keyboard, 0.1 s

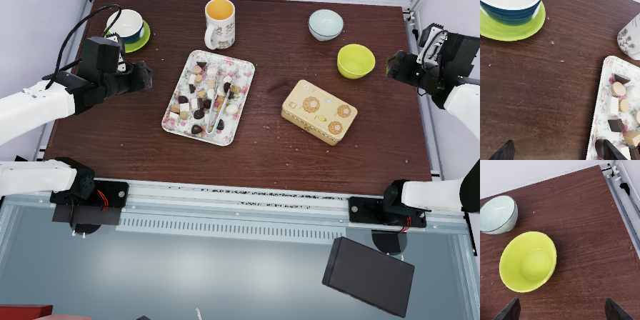R 447 644 511, -3 63 77, 96 23 -15, 72. L -273 673 490, 17 71 69, 96 -28 4, 74. Camera 780, 1 94 34, 100 -1 0

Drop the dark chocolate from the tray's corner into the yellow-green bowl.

R> f3 w6 k2 q2 x8 L> d13 w6 e2 x7
